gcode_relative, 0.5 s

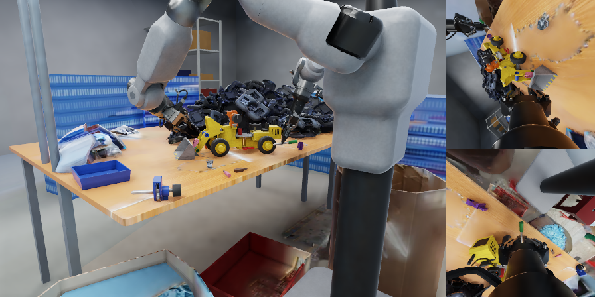R 337 -108 62, 23 28 -93, -65 75 6, 7. L 607 144 114, 34 -80 -49, 29 59 -75, 26. Camera -249 853 295, 67 -71 -23, -73 -68 0

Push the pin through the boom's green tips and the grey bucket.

T1 G91 G1 X6.6 Y30.5 Z43.5 A0.5 B3.3 C-15.6 S0.0
T2 G91 G1 X-13.5 Y-10.2 Z18.5 A-10.7 B1.9 C12.6 S26.9
